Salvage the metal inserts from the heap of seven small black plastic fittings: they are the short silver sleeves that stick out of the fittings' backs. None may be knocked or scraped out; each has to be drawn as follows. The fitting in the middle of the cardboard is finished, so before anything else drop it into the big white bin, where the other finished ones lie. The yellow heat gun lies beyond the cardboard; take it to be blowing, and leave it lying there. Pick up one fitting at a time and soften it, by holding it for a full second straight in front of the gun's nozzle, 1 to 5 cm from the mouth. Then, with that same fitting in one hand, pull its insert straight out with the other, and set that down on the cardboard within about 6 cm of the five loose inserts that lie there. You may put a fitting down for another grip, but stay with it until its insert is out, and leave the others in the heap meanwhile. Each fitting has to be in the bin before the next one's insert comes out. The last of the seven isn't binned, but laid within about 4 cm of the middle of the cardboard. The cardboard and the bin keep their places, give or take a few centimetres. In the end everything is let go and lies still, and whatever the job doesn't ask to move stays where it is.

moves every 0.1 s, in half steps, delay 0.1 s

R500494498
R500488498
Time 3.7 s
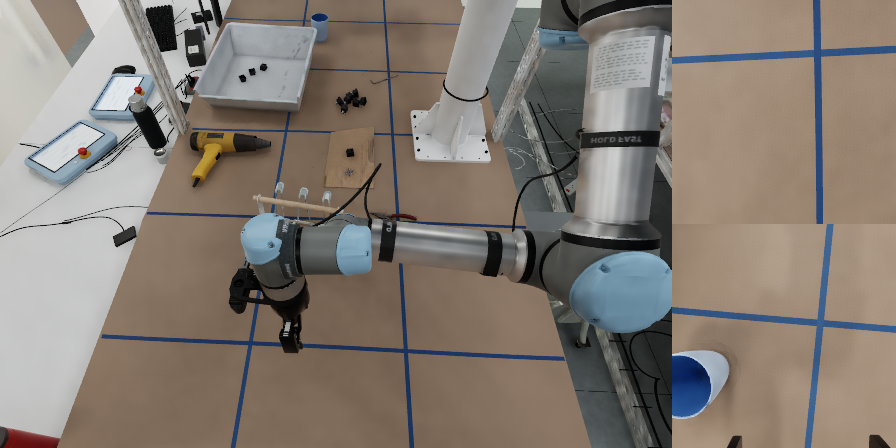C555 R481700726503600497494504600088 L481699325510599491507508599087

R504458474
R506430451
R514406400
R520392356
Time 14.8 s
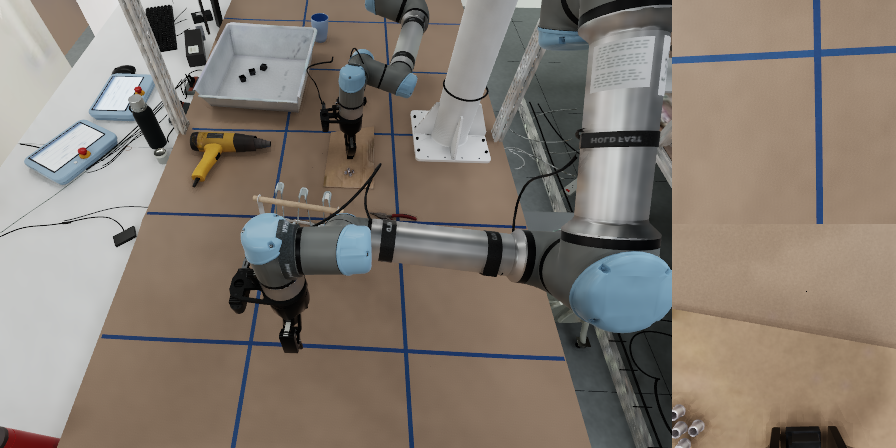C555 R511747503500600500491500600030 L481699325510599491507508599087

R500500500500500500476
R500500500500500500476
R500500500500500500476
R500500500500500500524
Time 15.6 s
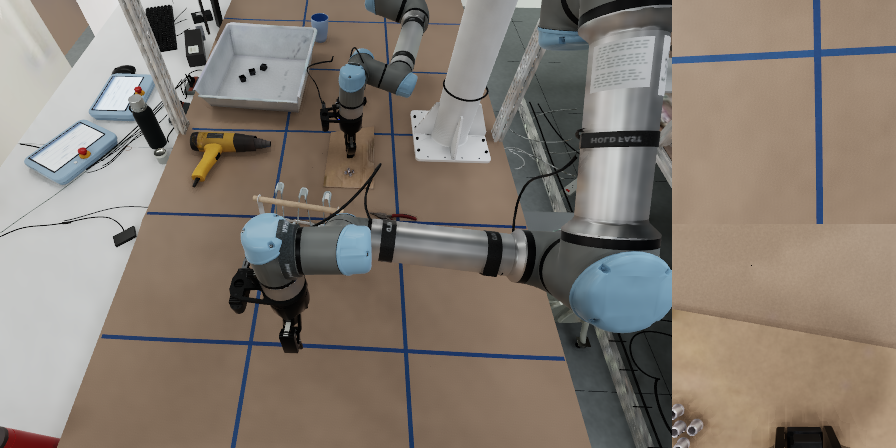C555 R511747503500600500491500600038 L481699325510599491507508599087

R500498500
R500486500
R500472500
R500446498
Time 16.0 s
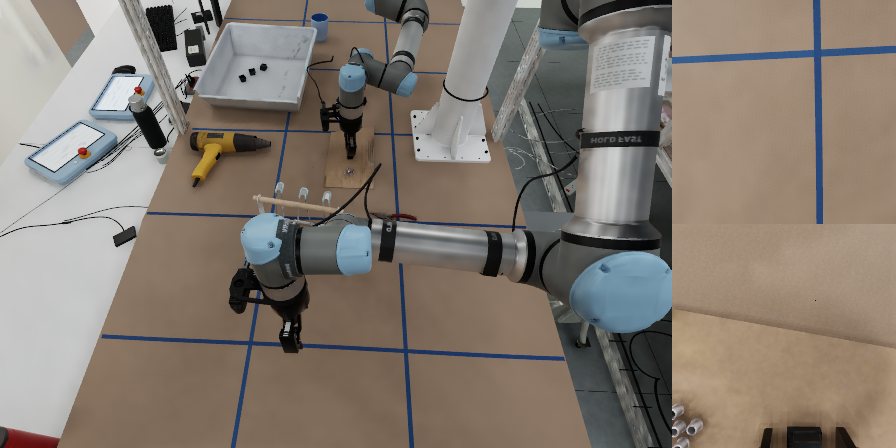C555 R511747503500600500491500600048 L481699325510599491507508599087

R500424498
R500414498
R502410498
R504426498
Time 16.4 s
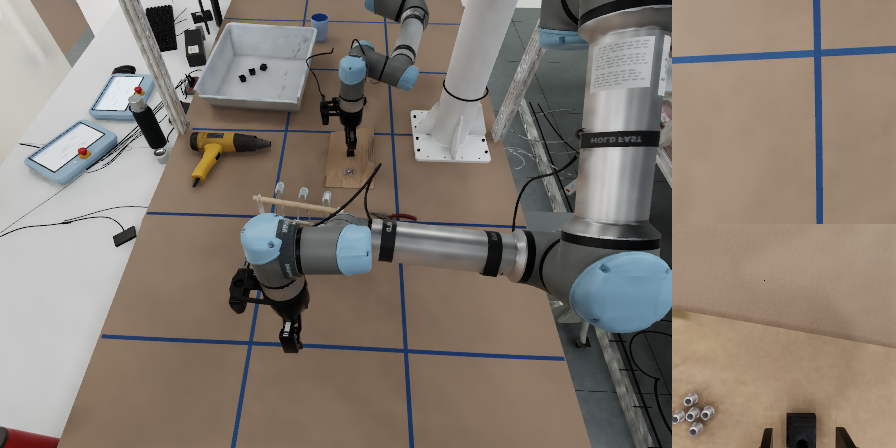C555 R511739504500600500491500600048 L481699325510599491507508599087

R508444495
R508464495
R506478496
R504486496
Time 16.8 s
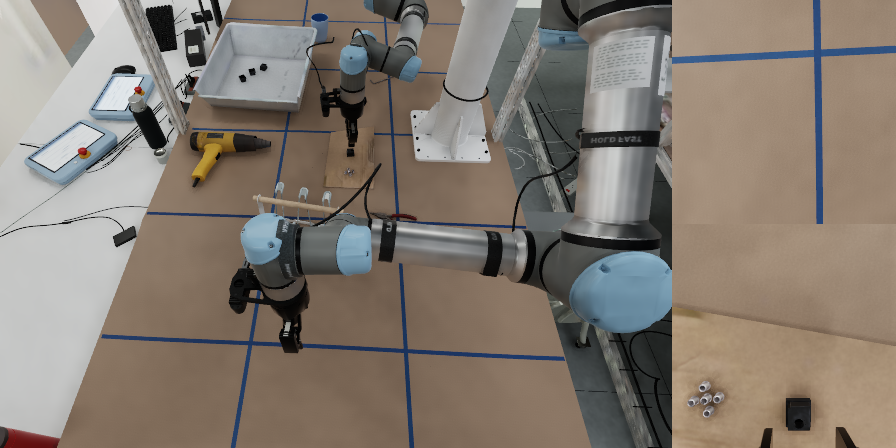C555 R511732504500600500491500600048 L481699325510599491507508599087

R502492496
R502494496
R502498496
hold
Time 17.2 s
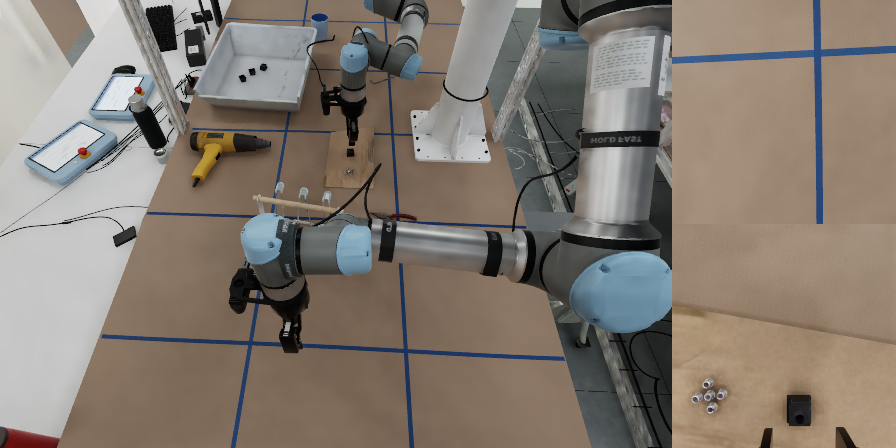C555 R512731503500600500491500600048 L481699325510599491507508599087

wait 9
R498506502
R498512502502502500500
R498534502502504500500
R498556502
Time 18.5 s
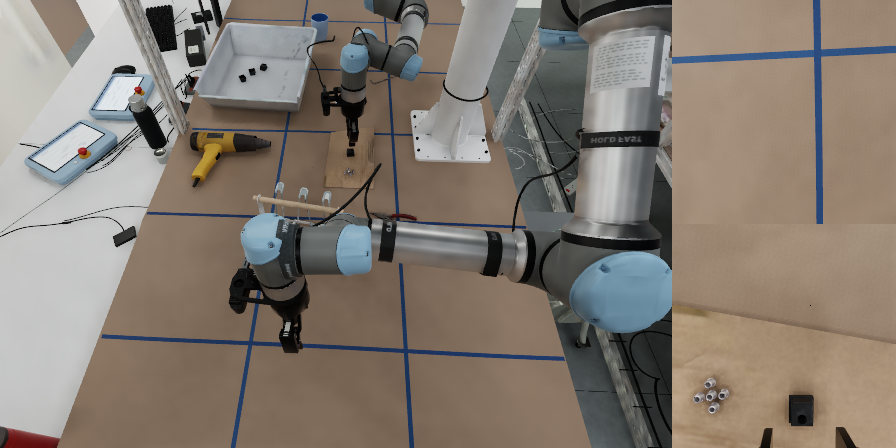C555 R512732503500600500491500600048 L481699325510599491507508599087

R500574500
R500586500
R500582502
R500574502
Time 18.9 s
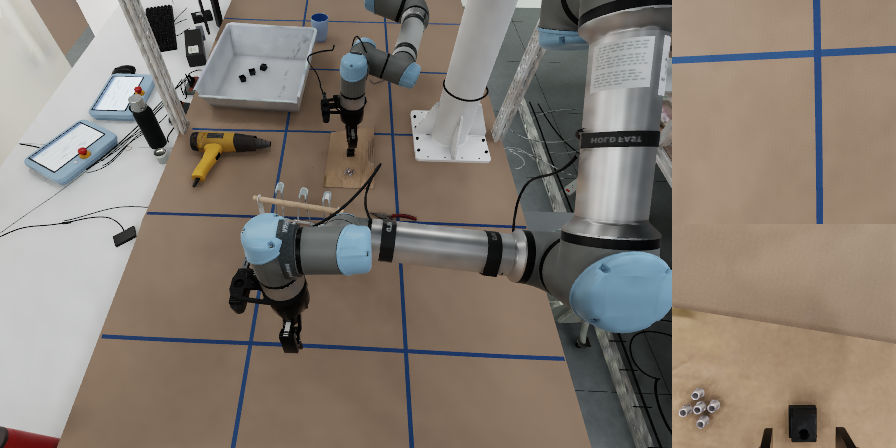C555 R512739503500600501493499600048 L481699325510599491507508599087

R500560504
R500546504
R500532504
R500520502
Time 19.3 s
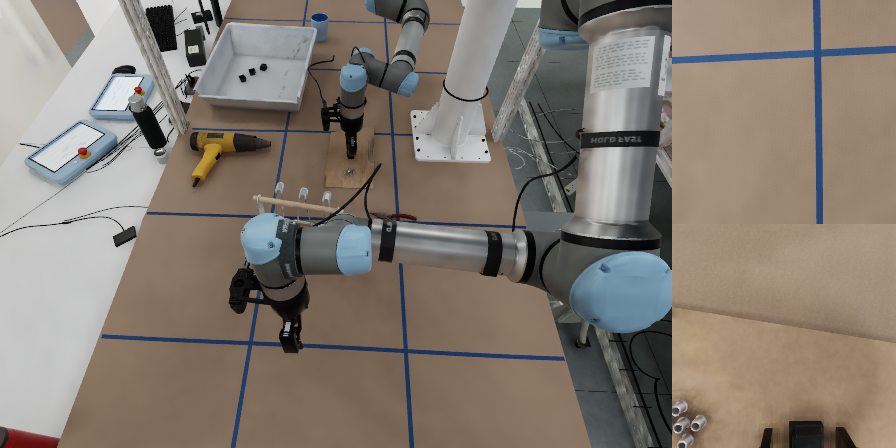C555 R512747503500600501493500600048 L481699325510599491507508599087

R500512502500502500460
R502510504500502500460
R502510504500502500460
R502508504
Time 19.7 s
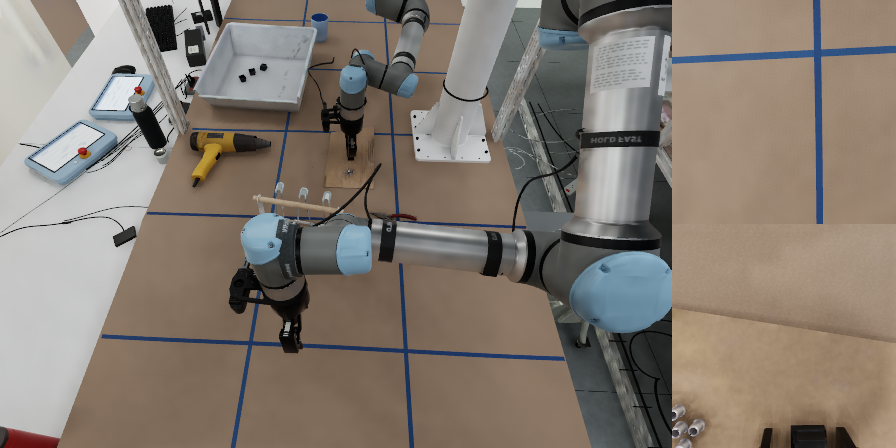C555 R511748503500600500493500600048 L481699325510599491507508599087

R505506512502500500464
R505508510502500500477
R505508510502500500477
R505508510502500498477
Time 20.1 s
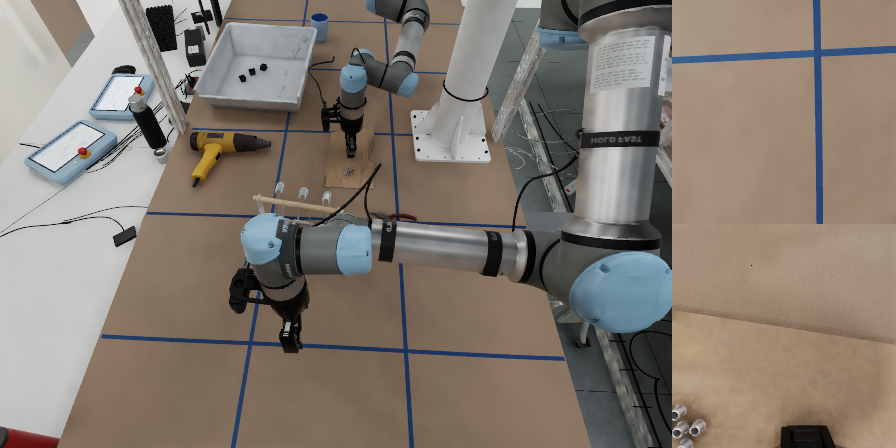C555 R511747503500600500493500600024 L481699325510599491507508599087

R505508510
R505508510
R505508510
R505508510
R505508510
R503508510
R503508510
R503508508
R503508508502500500525
R503508508502500500525
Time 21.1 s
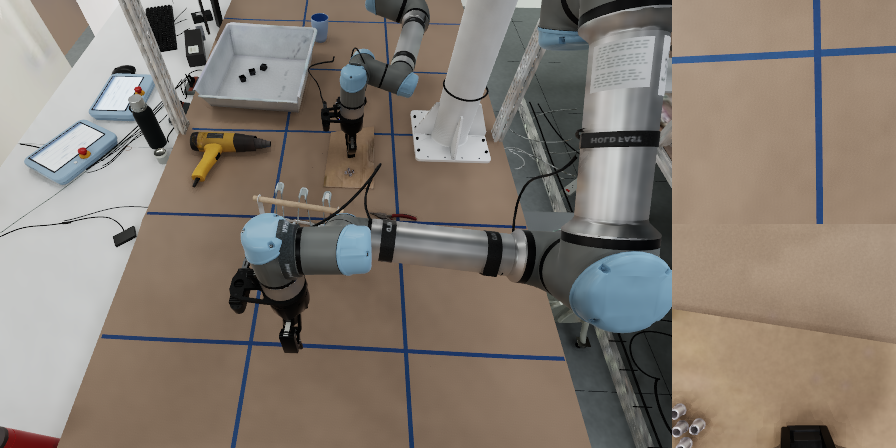C555 R511747503500600500493500600024 L481699325510599491507508599087

R503508508502500500525
R503508508502500500525
R500500500500500500518
R500500500
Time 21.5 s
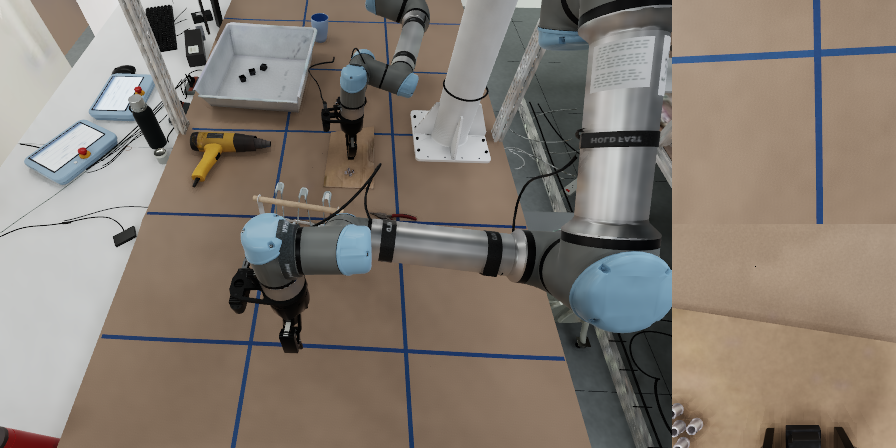C555 R512747503500600500493500600047 L481699325510599491507508599087

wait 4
R500490502
R500478500
R500442500
R498410500
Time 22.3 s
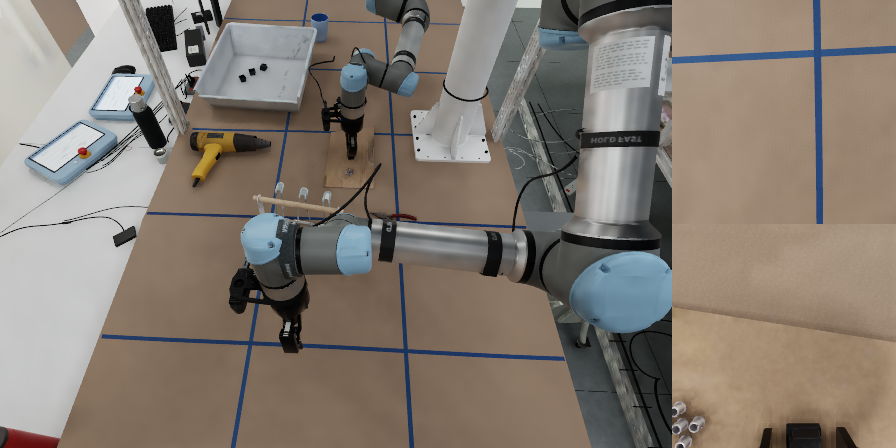C555 R512746503500600500493500600048 L481699325510599491507508599087

R494400501
R492400503502502500500
R492426501
R492448499
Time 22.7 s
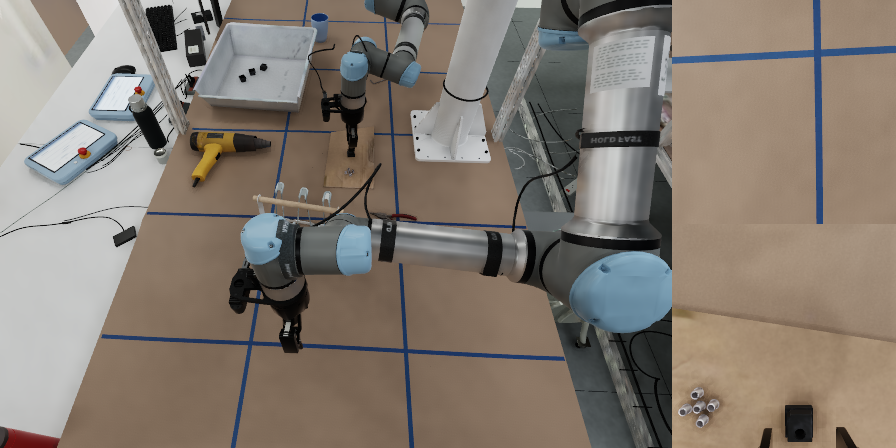C555 R512736503500600500493500600048 L481699325510599491507508599087

R494470499
R496482498
R496490496
R498492496
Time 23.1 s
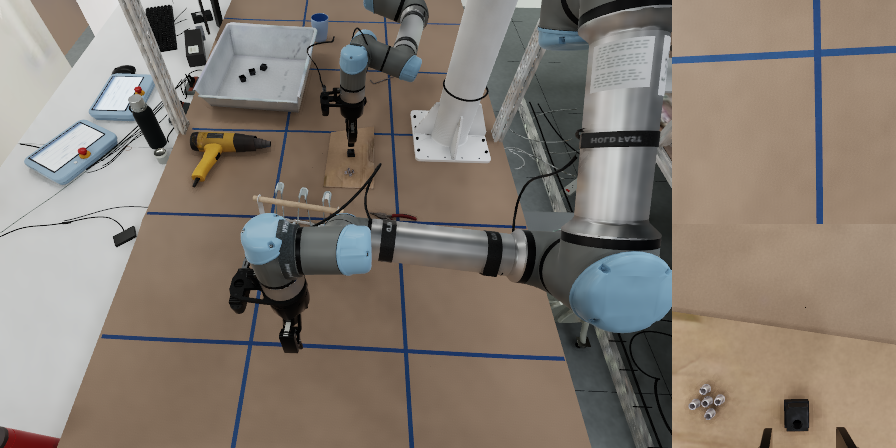C555 R511732504500600501494499600049 L481699325510599491507508599087

R498496498
hold
hold
hold
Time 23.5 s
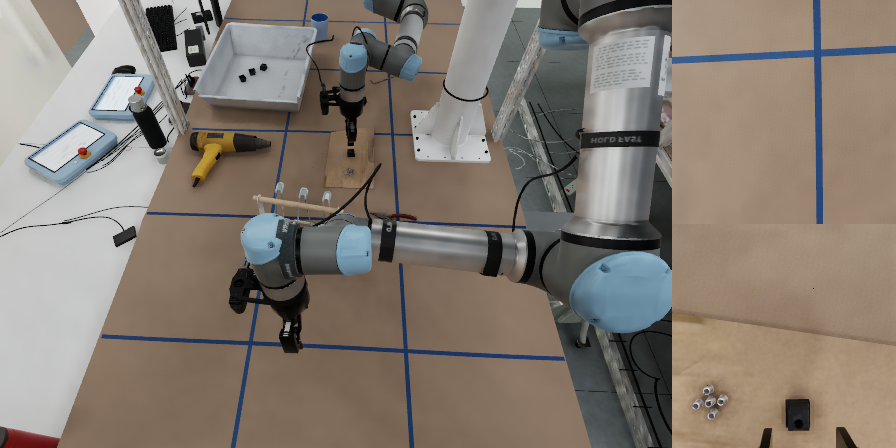C555 R511731503500600500494500600049 L481699325510599491507508599087

hold
R500508500
R502514500
R502538500
R502560502
R504580502
R504592504
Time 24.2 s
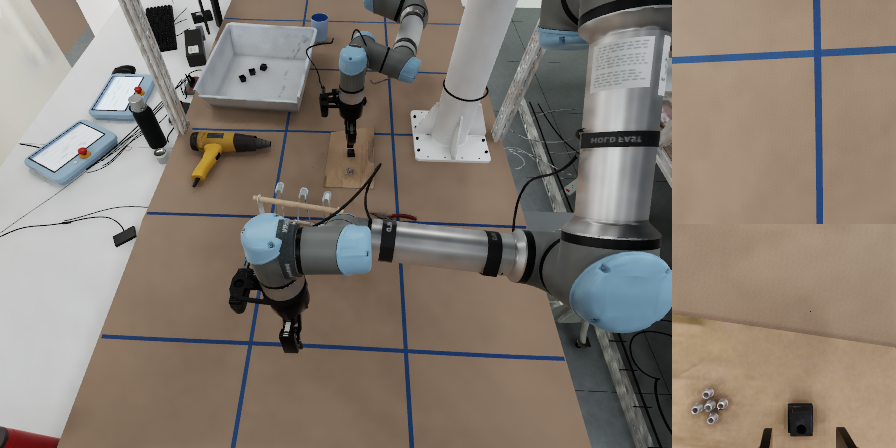C555 R510734503500600500494500600049 L481699325510599491507508599087

R504588504
R504578504
R504564504
R504550506
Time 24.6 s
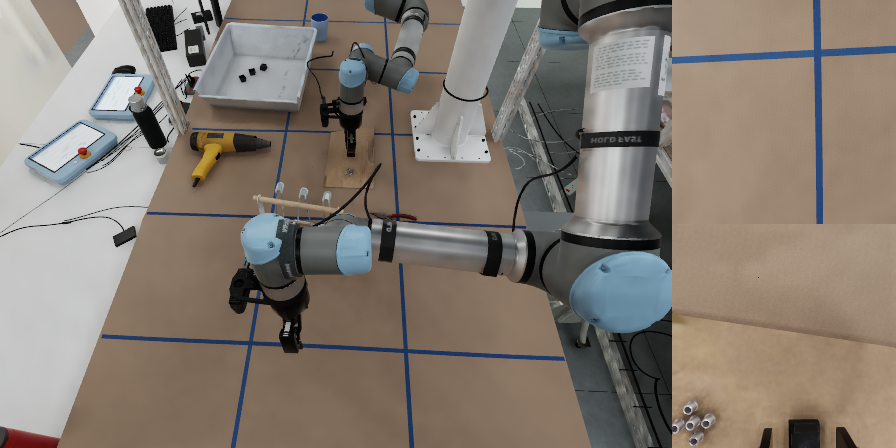C555 R511743503500600500494500600049 L481699325510599491507508599087

R504536504
R504524504
R502516504502500500460
R502512504500500500460
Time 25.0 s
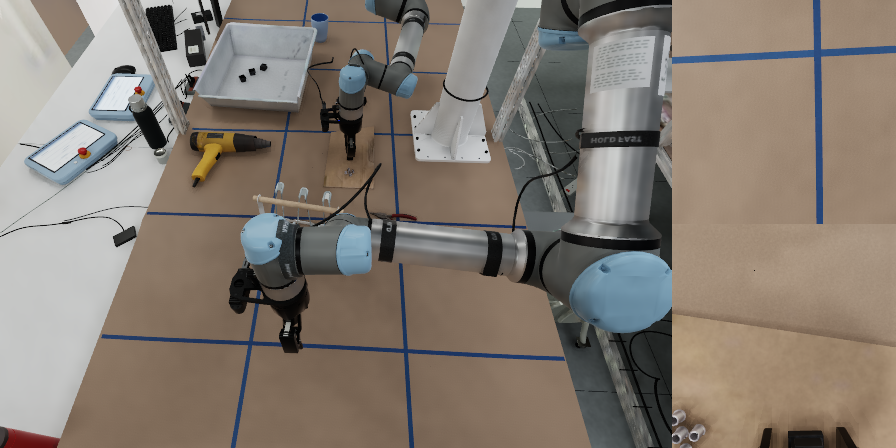C555 R511747503500600500494500600049 L481699325510599491507508599087

R502510504502500500460
R504510504
R500500500500500500462
R500500500500500500476
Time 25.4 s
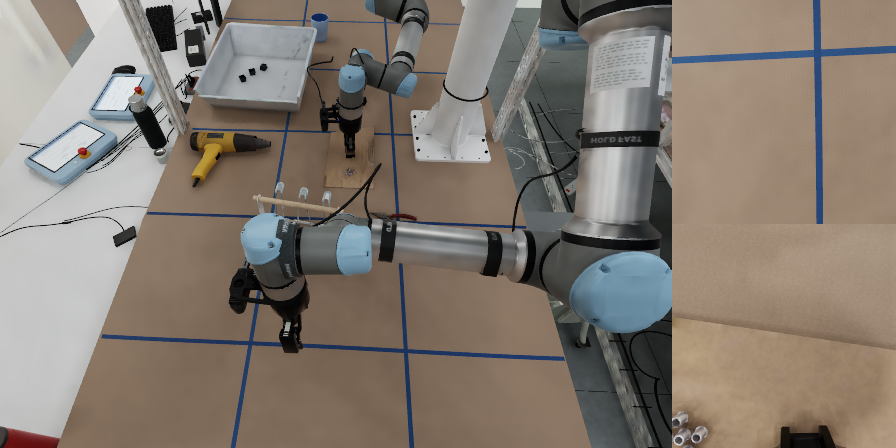C555 R510747503500600500494500600024 L481699325510599491507508599087

R500502498500500500476
R500502498500500500476
R500500498500500500526
R500500500500500500526
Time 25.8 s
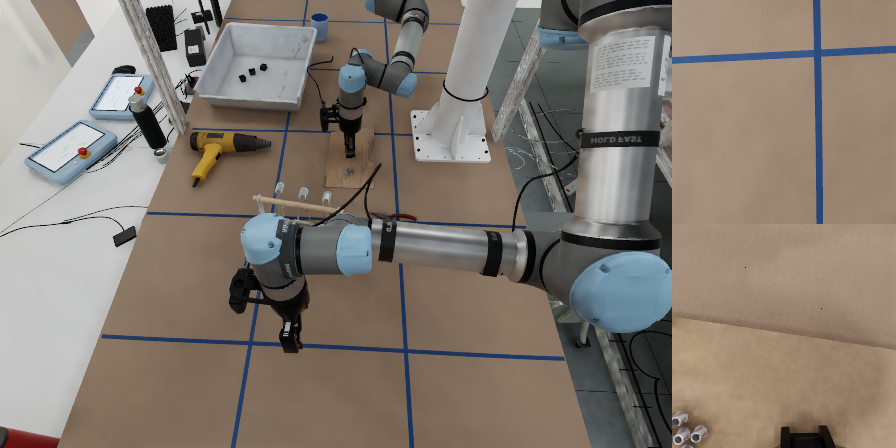C555 R510747503500600500494500600024 L481699325510599491507508599087

R500500500500500500526
R500500500500500500526
R500500500500500500518
hold
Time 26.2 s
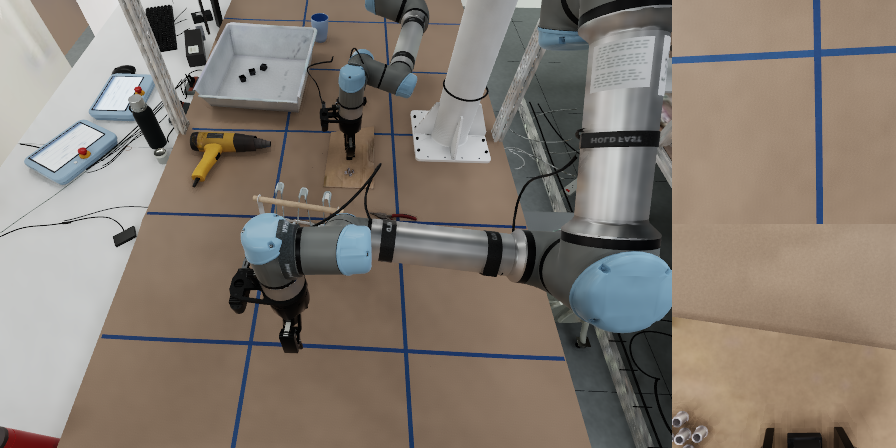C555 R510747502500600500494500600048 L481699325510599491507508599087

R500486500
R500474500
R500446500
R500422500
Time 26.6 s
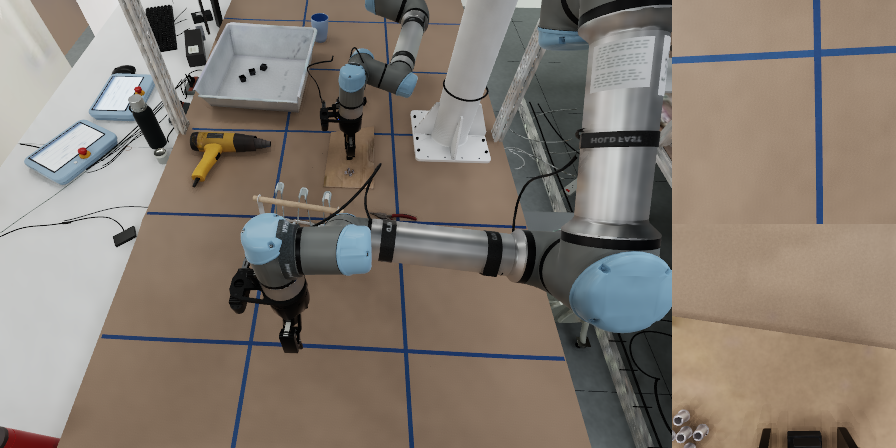C555 R510746502500600500494500600050 L481699325510599491507508599087

R500412502
R500410502
R502428504
R506446503502500498500
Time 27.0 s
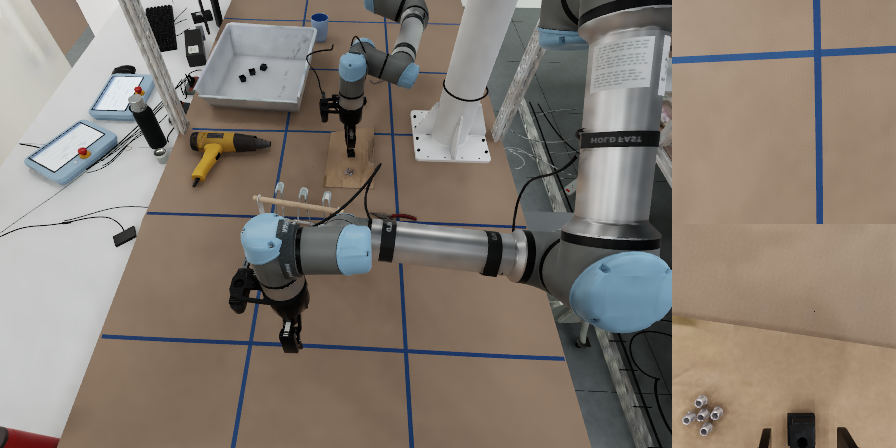C555 R510736503500600500494500600050 L481699325510599491507508599087

R506466503
R504480502
R502488502
R500494500
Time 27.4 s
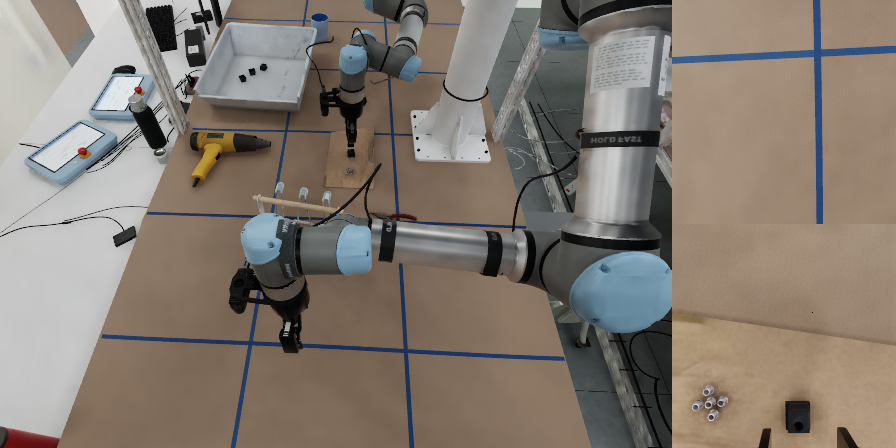C555 R511732503500600500494500600050 L481699325510599491507508599087

R500496500
hold
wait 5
R500506500
R502512498
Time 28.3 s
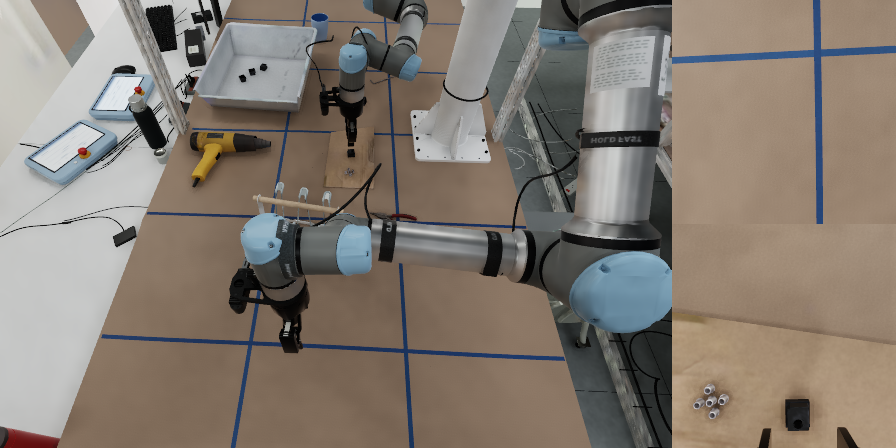C555 R511731503501600500494500600050 L481699325510599491507508599087

R502536498
R502558498
R502578500
R504590500
R504586502
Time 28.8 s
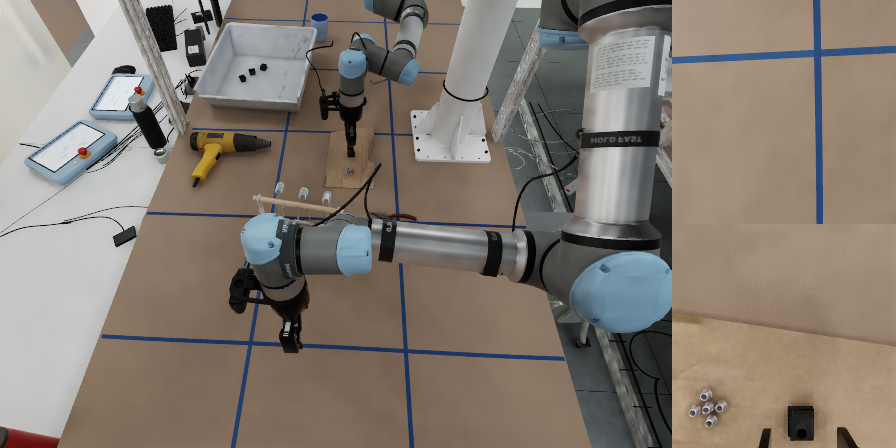C555 R511736502501600500494500600050 L481699325510599491507508599087

R504580504
R504564504
R504552504
R502536504
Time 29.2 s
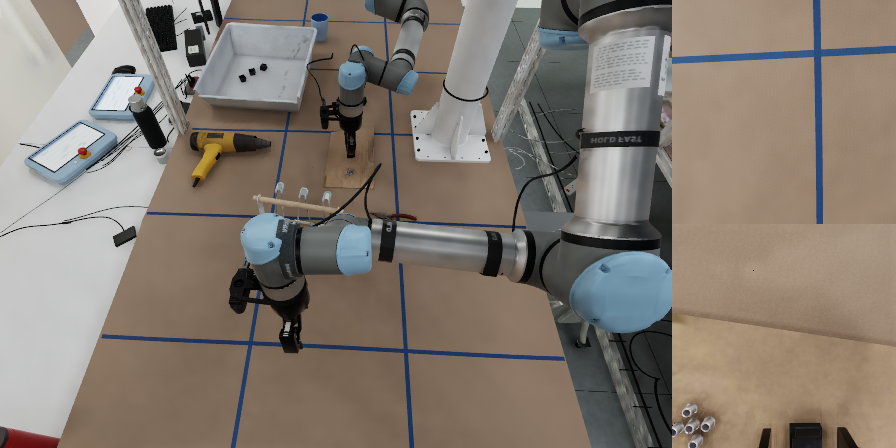C555 R511745502501600500494500600050 L481699325510599491507508599087

R502526504
R502516504500500500460
R504512502500500500460
R504508502500500500460
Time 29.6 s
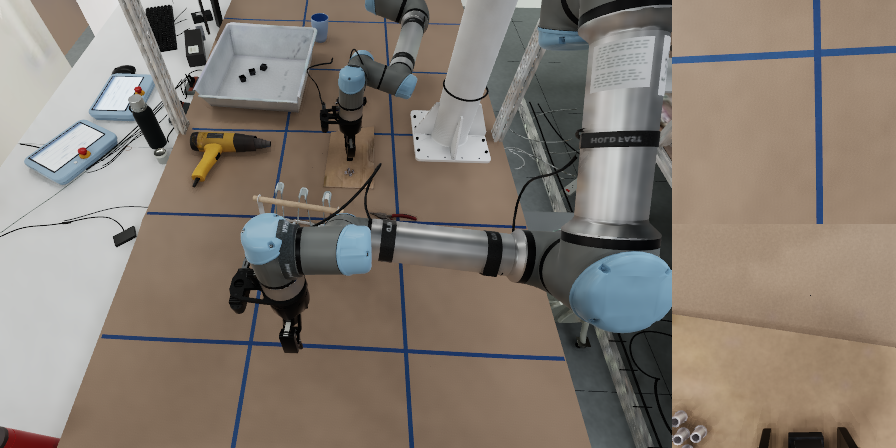C555 R511748502501600500494500600050 L481699325510599491507508599087

R504508504
R500500500500500500463
R500500500500500500476
R500500498500500500476
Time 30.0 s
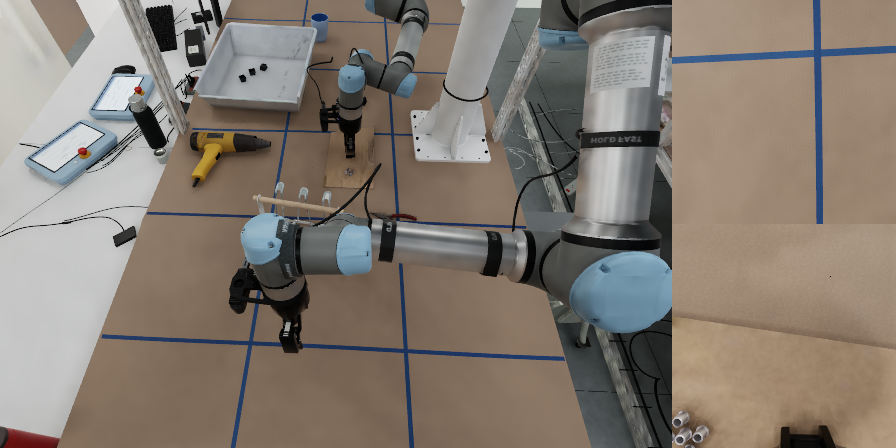C555 R510747502500600500494500600024 L481699325510599491507508599087

R500500498500500500476
R500500498500500500527
R500500498500500500527
R500500500500500500527
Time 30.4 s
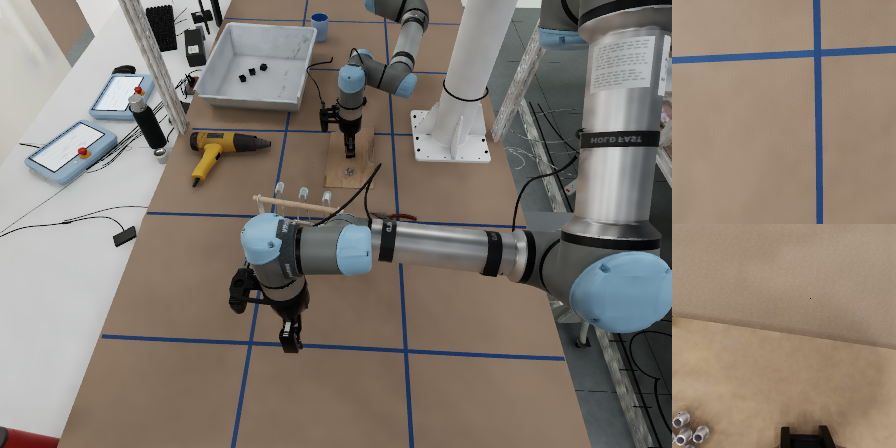C555 R510747502500600500494500600024 L481699325510599491507508599087

R500500500500500500527
R500500500500500500519
R500498500500500500505
R500486500
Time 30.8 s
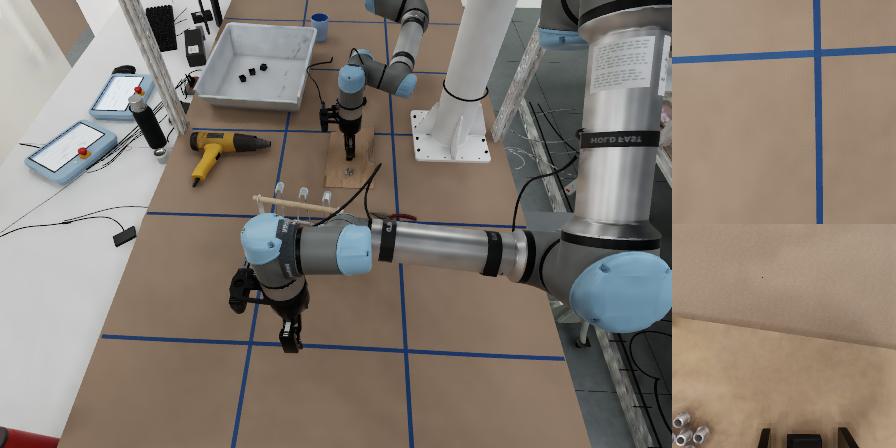C555 R510747502500600500494500600051 L481699325510599491507508599087

R500472500
R500446500
R500422500
R500412500
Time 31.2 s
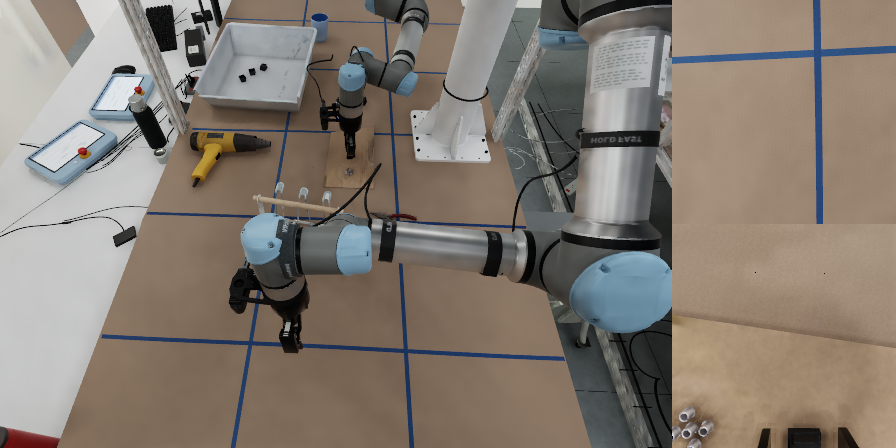C555 R510744502500600500494500600051 L481699325510599491507508599087

R500410502
R502428504
R506446503
R504466504
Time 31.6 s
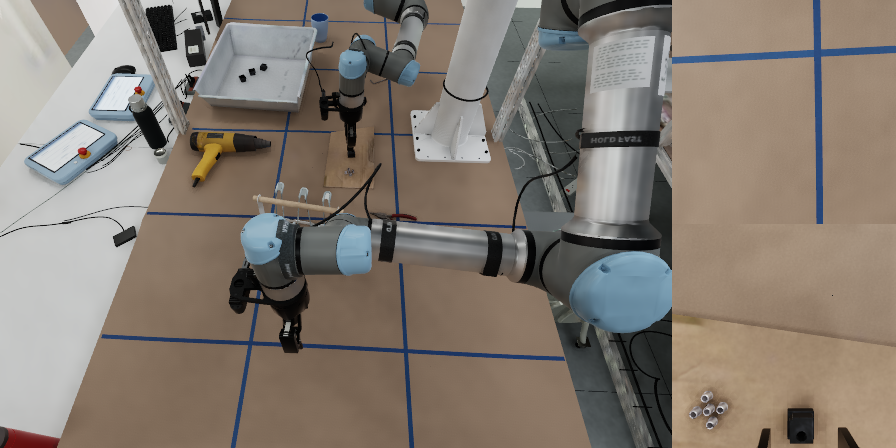C555 R511734502500600500494500600051 L481699325510599491507508599087

R504480504
R502490504
R500496504
R500500504
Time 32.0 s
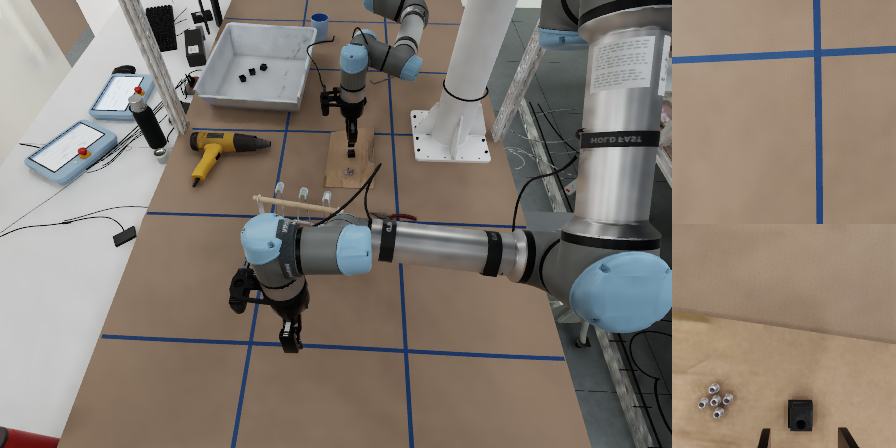C555 R511731502500600500494500600051 L481699325510599491507508599087

R498502504
R498502504
hold
hold
hold
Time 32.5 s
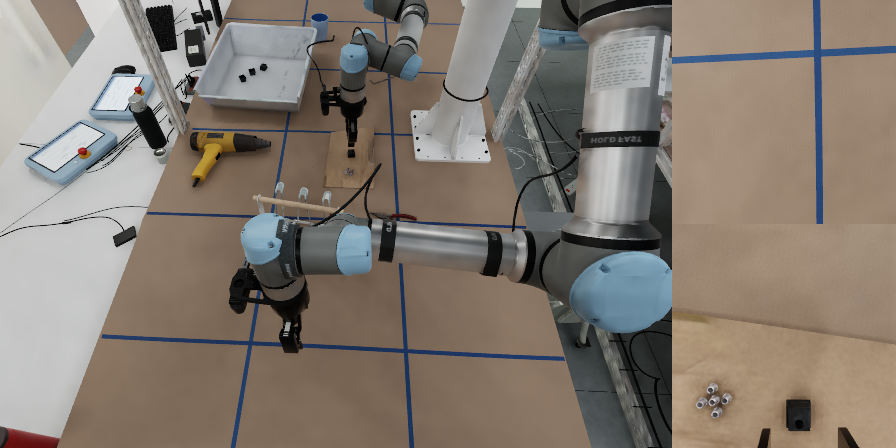C555 R511731502500600500494500600051 L481699325510599491507508599087

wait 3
R502506500
R502512498502502500500
R502534498
R502558500
R504574498
R504586496
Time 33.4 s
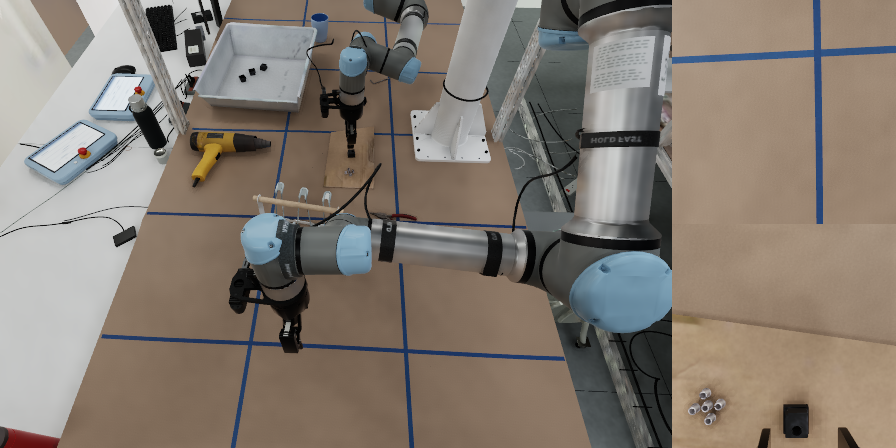C555 R511734503500600501495499600051 L481699325510599491507508599087

R504582498
R504574498
R504560500
R504548500
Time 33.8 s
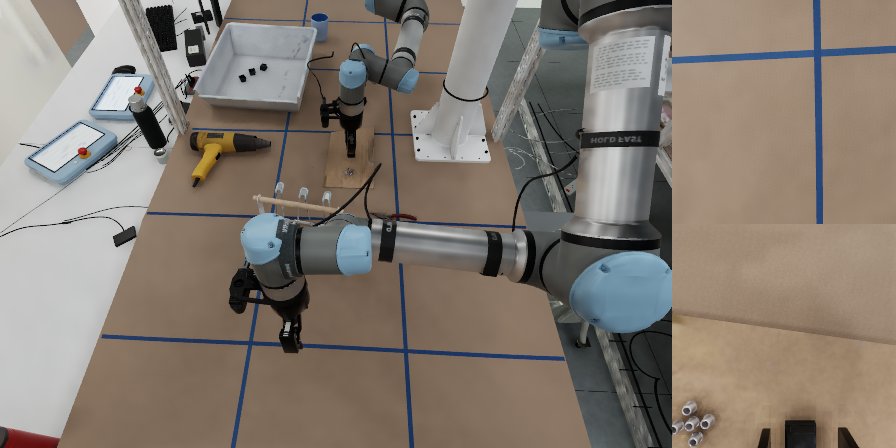C555 R511744503500600501495499600051 L481699325510599491507508599087

R504532500
R504522500
R504512498500502500460
R504510500500502500460
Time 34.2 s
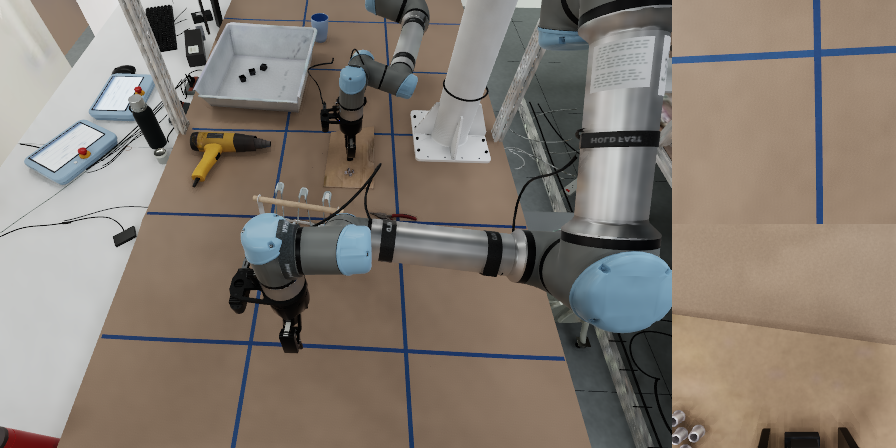C555 R511748503500600501495500600051 L481699325510599491507508599087

R504508500500502500460
R504508502
R507506507500500498460
R500500500500500500476
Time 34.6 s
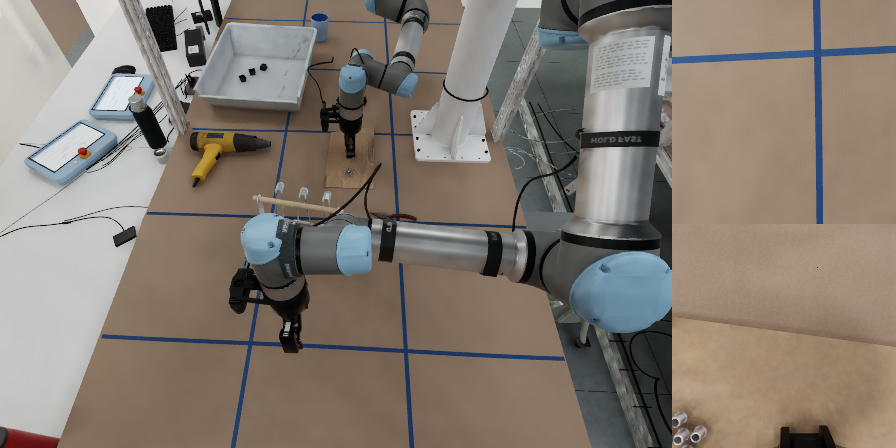C555 R510747502500600500495500600024 L481699325510599491507508599087

R500500500500500500476
R500500500500500500476
hold
R500500500500500500527
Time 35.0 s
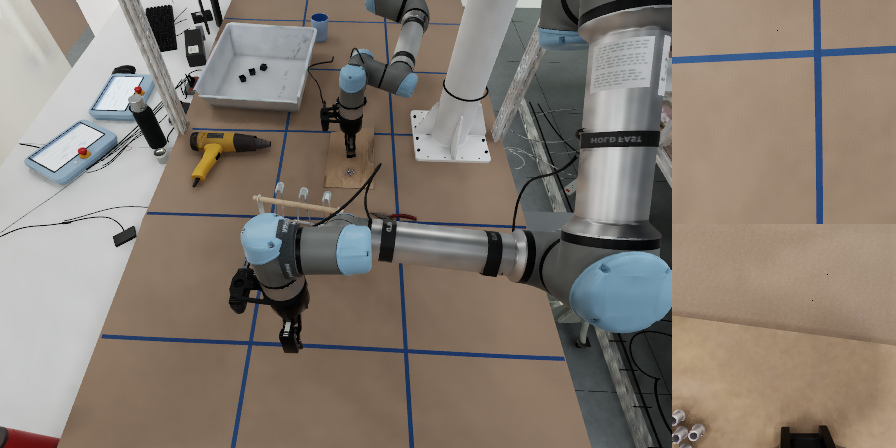C555 R511747503500600500495500600024 L481699325510599491507508599087

R500500500500500500527
R500500500500500500527
R500500500500500500527
R500500500500500500519
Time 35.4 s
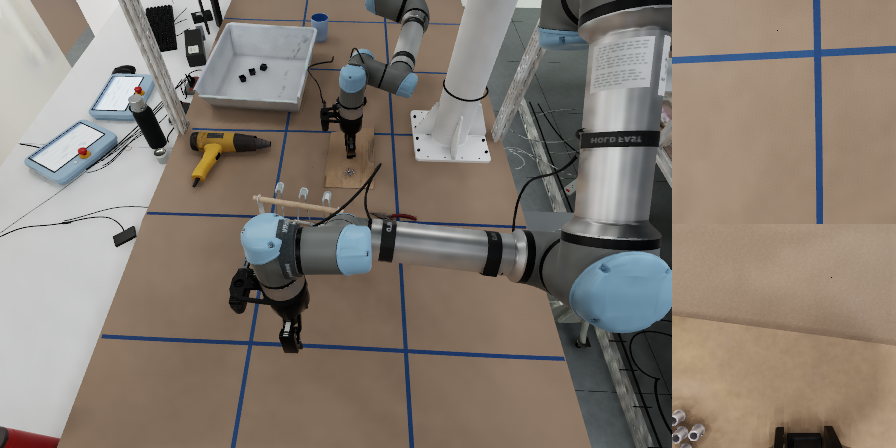C555 R511747503500600500495500600039 L481699325510599491507508599087

R500498500500500500505
R500486500
R500472500
R500446500
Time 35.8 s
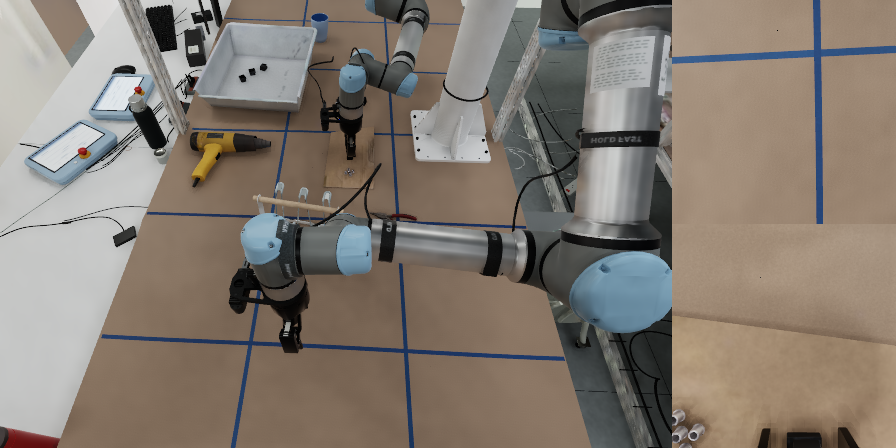C555 R511746503500600500495500600051 L481699325510599491507508599087

R500424500
R500414500
R500410500
R502428498
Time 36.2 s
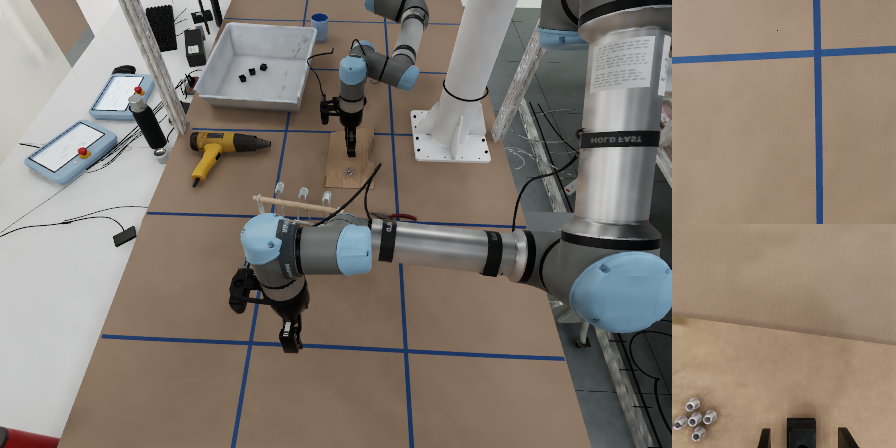C555 R511739503500600500495500600051 L481699325510599491507508599087

R506446496
R505464494
R503478494
R503488494
